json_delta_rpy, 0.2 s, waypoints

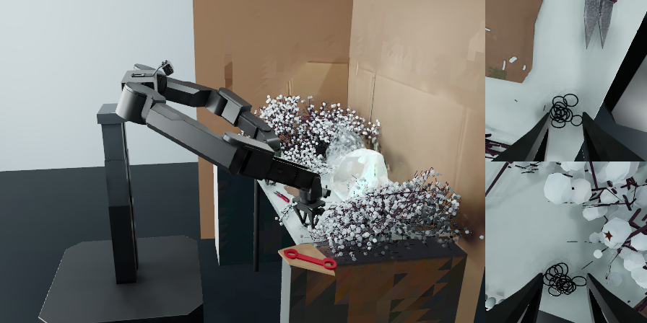R 567 -323 17, 6 4 -100, 53 -85 0, 46. L 508 70 16, 2 -6 -100, -94 -34 0, 34. Camera 138 -1757 787, 13 93 -34, 99 -13 0

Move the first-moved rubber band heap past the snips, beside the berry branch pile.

{"right": {"position": {"x": 0.1, "y": -0.4, "z": 0.0}, "grip": 0.43}, "left": {"position": {"x": 0.0, "y": 0.0, "z": -0.2}, "grip": 0.31}}
